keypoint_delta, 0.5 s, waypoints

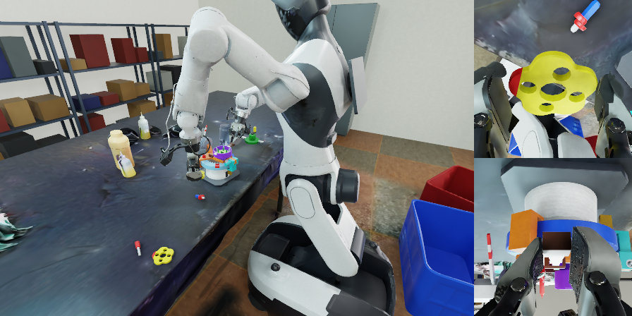R -22 557 1216, -29 87 -40, 81 0 -58, 21. L -174 523 836, 0 100 2, -14 -2 99, 68. Camera 684, 0 47 88, 100 0 0

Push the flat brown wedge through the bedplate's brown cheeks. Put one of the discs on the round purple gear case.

R481500476520501486486500511 L500500500506501459494499540
